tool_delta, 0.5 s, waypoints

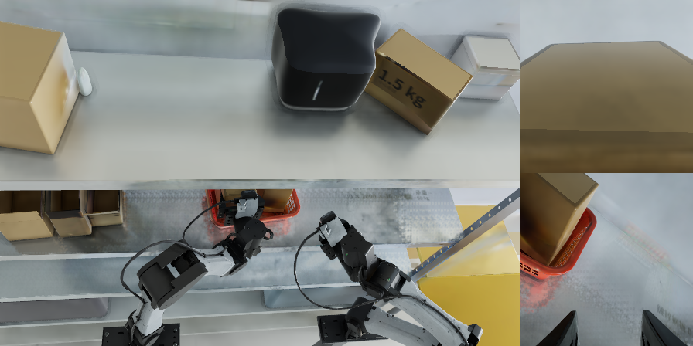R 354 1068 521, -24 39 89, 75 -51 42, 41. L 102 1122 625, -22 2 98, 98 2 22, 85. Camera 1647, 13 84 52, 99 -15 0

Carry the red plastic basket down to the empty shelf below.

R491484502524489463499 L486495498501500500513
